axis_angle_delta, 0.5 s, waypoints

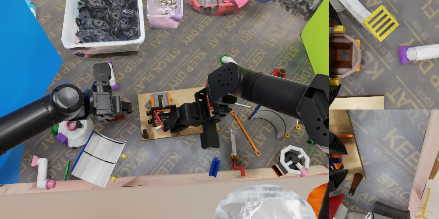R 452 -16 63, -6 58 -81, -11 81 58, 25. L 518 183 47, 26 3 -97, 13 -99 0, 89. Camera 146 3 873, 42 0 -91, 0 -100 0

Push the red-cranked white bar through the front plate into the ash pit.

right position: 0.2 -1.9 2.6; rotation: -0.90 -0.40 -0.19 0.2; gripper: 2.6
left position: 0.0 0.0 0.0; rotation: 0.38 0.86 0.35 0.1; gripper: 4.8
